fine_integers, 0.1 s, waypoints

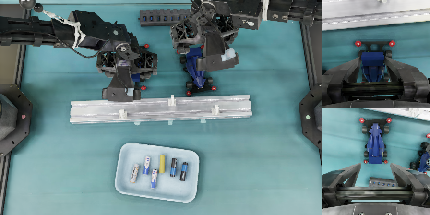R 168 -87 127, 1 0 -100, -20 98 0, 64. L 124 94 47, 0 0 -100, 4 100 0, 49. Camera -180 9 792, 27 0 -96, 0 -100 0
16783,-8657,12702,-3096,31114,-23,6420,12449,9355,4725,614,31402,-70,4877

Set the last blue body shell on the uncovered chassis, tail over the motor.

16783,-8682,12644,-3019,31120,-21,6512,12364,9723,4409,749,31419,124,2762
